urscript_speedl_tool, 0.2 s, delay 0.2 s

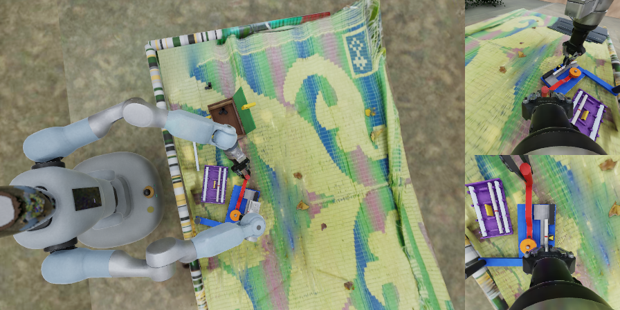R 72 1392 -181, -2 100 -4, 97 1 -25, 10. L 72 1356 17, 34 76 -55, -81 -6 -59, 24. Camera 1429, 0 100 9, 100 0 0

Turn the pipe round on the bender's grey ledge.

speedl(in_tool([-0.005, -0.003, -0.080, -0.24, 0.02, -0.90]), a=5) # right
rq_move(255) # right
speedl(in_tool([-0.001, 0.002, -0.001, 0.00, 0.00, 0.00]), a=5) # left
rq_move(224) # left
